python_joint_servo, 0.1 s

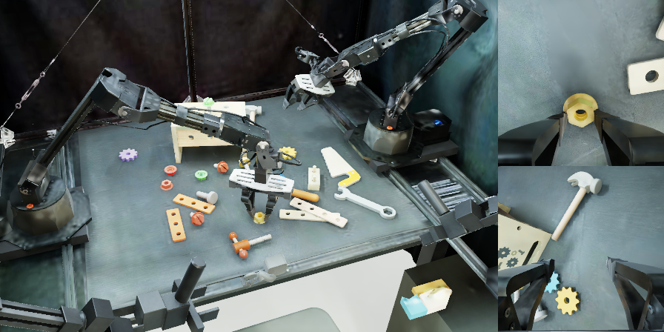R joints -40 -29 65 -6 14 48, 177 -247 103, 42 48 -77, 26 -88 -40, 59. L joints -15 41 -19 0 67 -70, -145 -24 14, 0 0 -100, -59 -81 0, 24. Camera -948 278 831, 75 -26 -61, -32 -95 0
right.servo_j([-0.691, -0.498, 1.135, -0.100, 0.238, 0.839])
right.gripper.move(0.059)
left.servo_j([-0.267, 0.724, -0.334, -0.003, 1.177, -1.221])
left.gripper.move(0.024)

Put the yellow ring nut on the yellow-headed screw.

right.servo_j([-0.632, -0.550, 1.093, -0.092, 0.369, 0.665])
left.servo_j([-0.267, 0.712, -0.353, -0.004, 1.195, -1.222])
left.gripper.move(0.019)
